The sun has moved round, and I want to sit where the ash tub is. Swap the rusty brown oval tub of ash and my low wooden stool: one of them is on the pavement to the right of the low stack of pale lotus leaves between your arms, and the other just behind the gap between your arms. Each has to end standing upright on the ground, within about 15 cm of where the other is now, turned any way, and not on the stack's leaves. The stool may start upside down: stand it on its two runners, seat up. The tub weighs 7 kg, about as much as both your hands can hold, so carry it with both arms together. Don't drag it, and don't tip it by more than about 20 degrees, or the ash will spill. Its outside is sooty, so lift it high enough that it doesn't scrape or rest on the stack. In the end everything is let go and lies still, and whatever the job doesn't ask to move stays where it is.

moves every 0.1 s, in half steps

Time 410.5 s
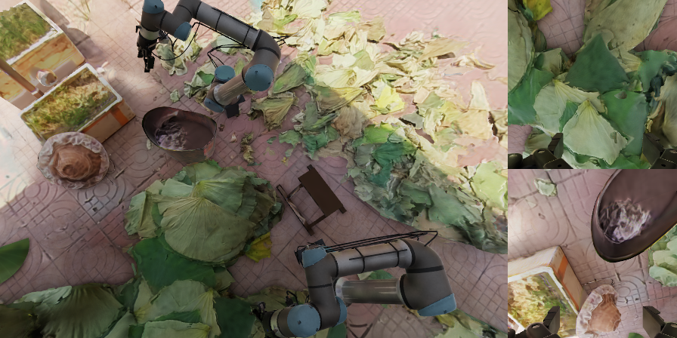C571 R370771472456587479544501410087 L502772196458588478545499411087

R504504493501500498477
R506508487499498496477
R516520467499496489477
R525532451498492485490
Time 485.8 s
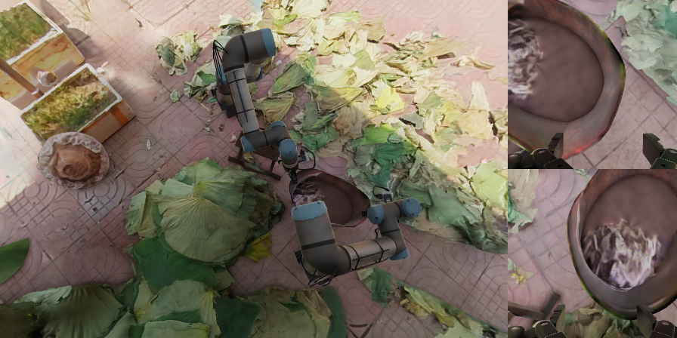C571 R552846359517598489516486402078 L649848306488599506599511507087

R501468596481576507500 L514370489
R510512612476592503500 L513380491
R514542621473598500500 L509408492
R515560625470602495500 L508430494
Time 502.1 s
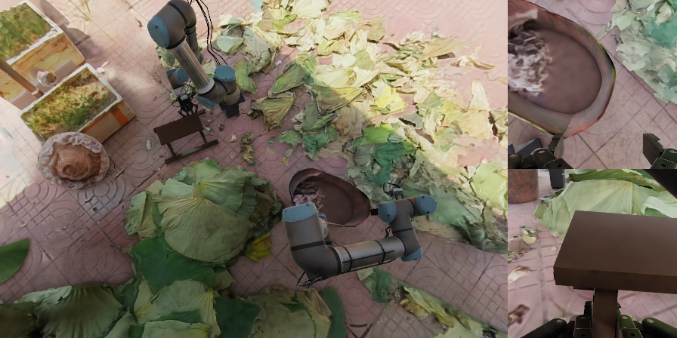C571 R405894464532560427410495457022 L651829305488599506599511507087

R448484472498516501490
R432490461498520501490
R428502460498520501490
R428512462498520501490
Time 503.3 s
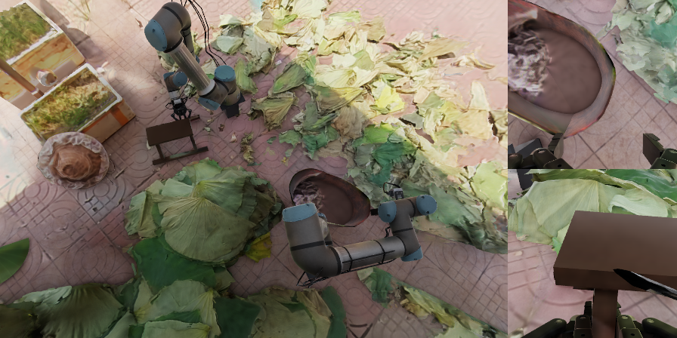C571 R393895456522559422405494469022 L651829305488599506599511507087

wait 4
R500502500
R500504500
R500506500
R500506500
R500508500
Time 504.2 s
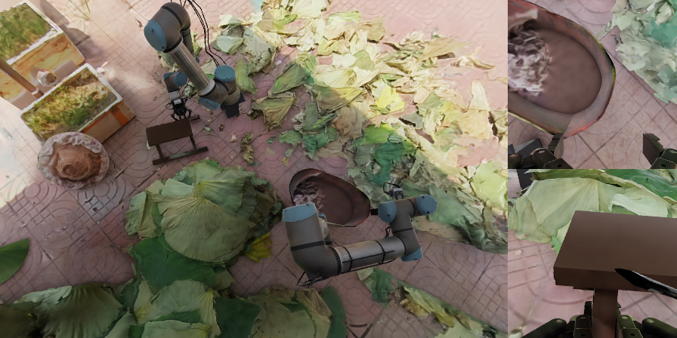C571 R393896456522559422405494469022 L651829305488599506599511507087

R500508500
R500508500
R500506500
R500506500
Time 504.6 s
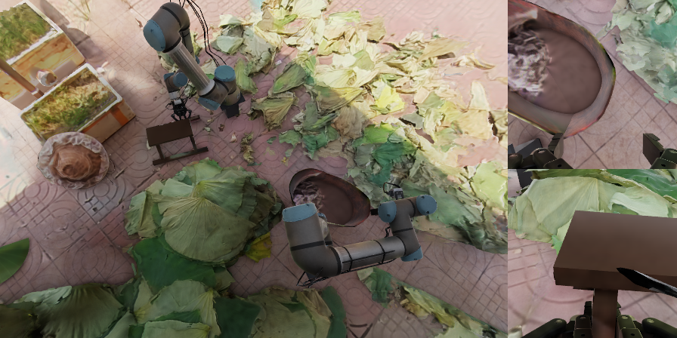C571 R393897456522559422405494469022 L651829305488599506599511507087

R500506500
R500506500
R500506500
R500506500
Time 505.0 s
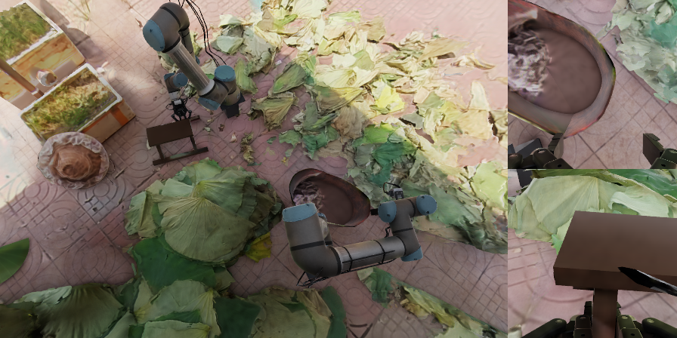C571 R393898456522559422405494469021 L651829305488599506599511507087

R500506500
R500506500
R500506500
R500504500
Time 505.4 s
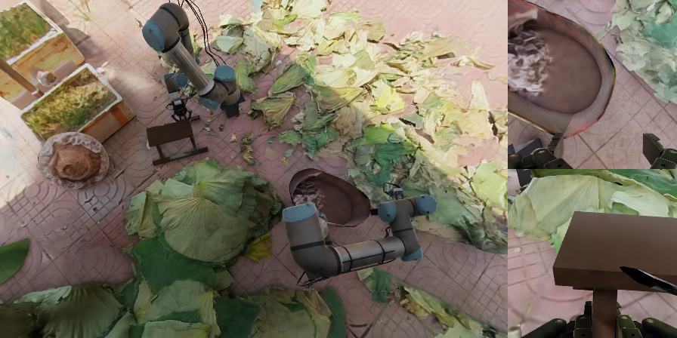C571 R393898456522559422405494469021 L651829305488599506599511507087

R500500500
hold
R500498500
R501496502
R503496503
R503496503
R501496502
R502496501
hold
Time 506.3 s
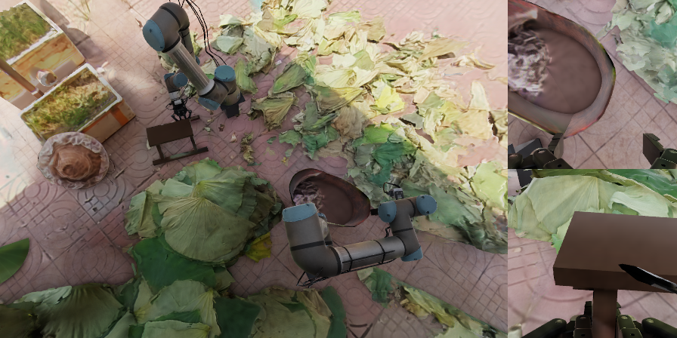C571 R393898457522559422405494469021 L651829305488599506599511507087

hold
hold
hold
hold
hold
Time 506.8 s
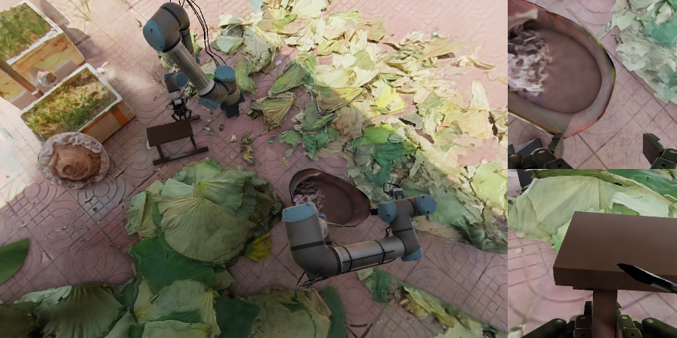C571 R393897457522559422405494469021 L651829305488599506599511507087

R500502500500500500540
R499502502500500500540
R499500502500500500540
R499500502500500500540
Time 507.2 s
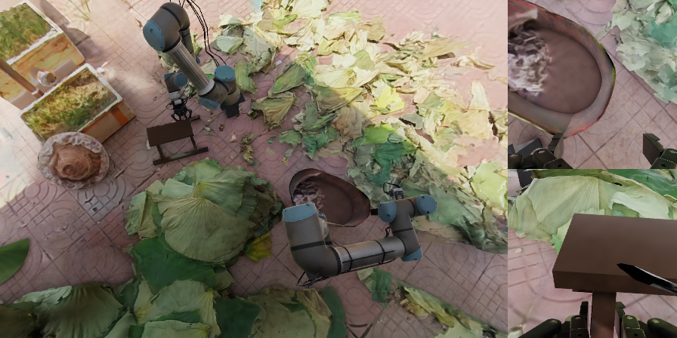C571 R393897457522559422405494469037 L651829305488599506599511507087

R498496506500500500540
R497492511500500500540
R491480529500500500529
R487468544500500500527
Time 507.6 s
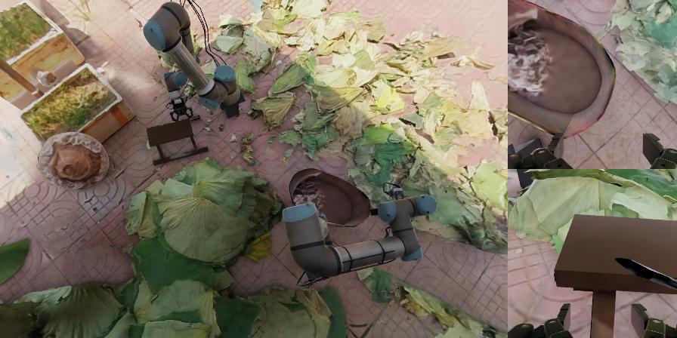C571 R393896458522559422405494469074 L651829305488599506599511507087

R479448569500500500520
R474432588500500500507
R471406604
R468384614
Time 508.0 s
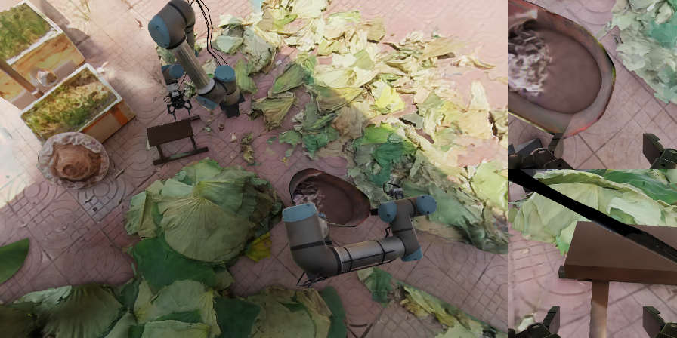C571 R390889468522559422405494469088 L651829305488599506599511507087

R471368604
R475360591
R481370570
R486382552
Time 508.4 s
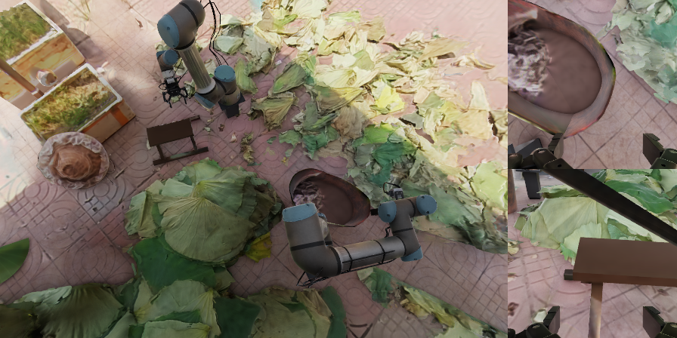C571 R386873479522558422405494469088 L651829305488599506599511507087

R491408537
R494430525
R497454516
R497472510
